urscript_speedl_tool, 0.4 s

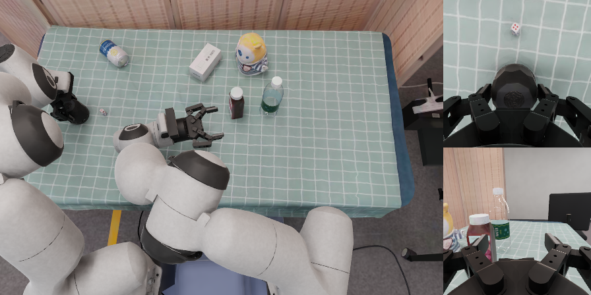R -22 936 404, 98 -1 21, 21 0 -98, 85. L -549 1009 492, 8 100 0, 4 0 -100, 69. Camera 1071, -1 95 32, 100 1 0

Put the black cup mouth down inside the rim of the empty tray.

speedl(in_tool([0.000, 0.000, 0.000, 0.00, 0.00, 0.00]), a=5) # right
rq_move(0) # right
speedl(in_tool([0.006, -0.002, 0.015, 0.00, -0.18, -0.01]), a=5) # left
rq_move(167) # left
